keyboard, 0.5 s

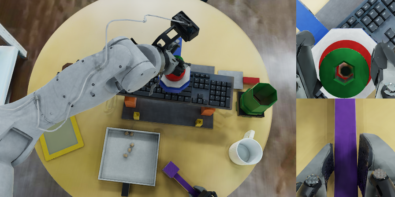R 157 892 -51, -59 57 57, 70 -1 72, 22. L 93 621 328, 56 71 43, 62 -1 -78, 47. Camera 918, 0 95 31, 100 0 0

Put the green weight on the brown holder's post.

R> x22 L> r2 w1 x46
